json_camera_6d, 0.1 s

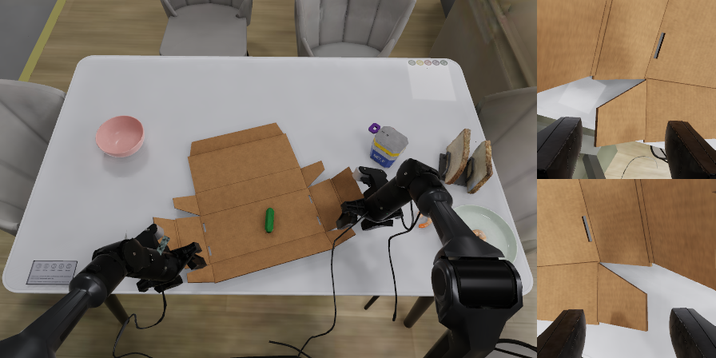R 203 107 886, -39 50 77, 92 13 37, 51. L -178 205 831, 36 31 88, 80 -58 -12, 51. Camera 896, 1 -49 -87
{"right": {"position": [0.203, 0.107, 0.886], "rotation": [-0.085, -0.854, 0.513, 0.918, 0.132, 0.373], "gripper": 0.051}, "left": {"position": [-0.178, 0.205, 0.831], "rotation": [-0.477, -0.750, 0.458, 0.802, -0.584, -0.121], "gripper": 0.051}}

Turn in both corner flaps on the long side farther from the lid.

{"right": {"position": [0.188, 0.124, 0.911], "rotation": [-0.086, -0.851, 0.517, 0.919, 0.133, 0.372], "gripper": 0.050}, "left": {"position": [-0.169, 0.216, 0.858], "rotation": [-0.475, -0.755, 0.452, 0.808, -0.577, -0.116], "gripper": 0.050}}
